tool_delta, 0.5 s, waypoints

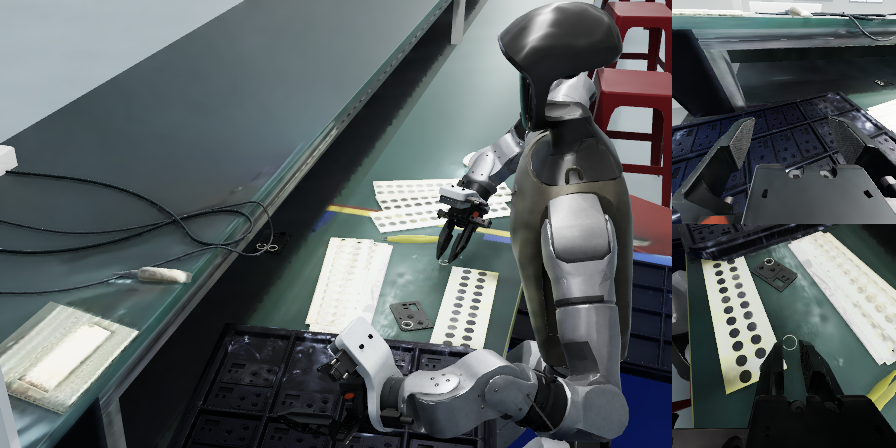R 186 730 1204, -46 66 -59, -79 0 61, 16. L -33 613 724, -83 31 46, 48 -1 88, 82. Camera 764, 0 49 87, 100 0 0

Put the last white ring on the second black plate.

R577467583491494509498 L500500500500500500500
